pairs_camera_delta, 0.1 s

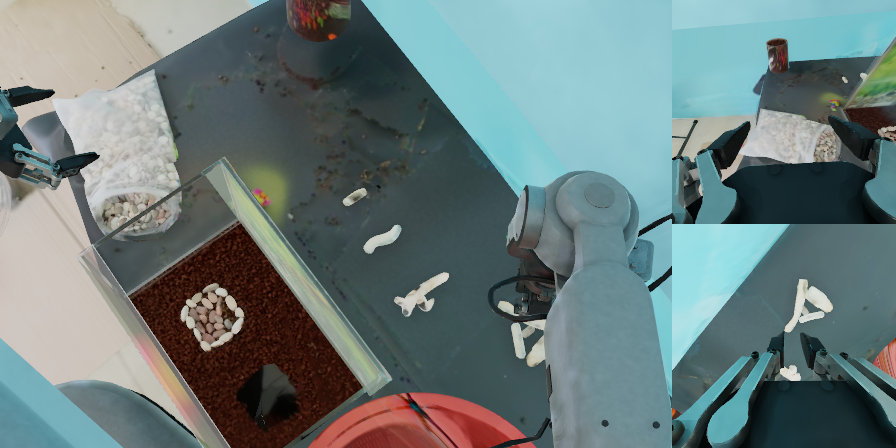R 227 94 1057, -3 33 94, -15 93 -33, 25. L -319 -123 1055, 65 -27 71, 60 76 -26, 100. Camera 1096, 0 -32 -95

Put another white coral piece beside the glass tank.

R: position x=+14 y=+7 z=-3 rotation rx=+0.1 ry=+1.5 rz=+2.2 grip=-1
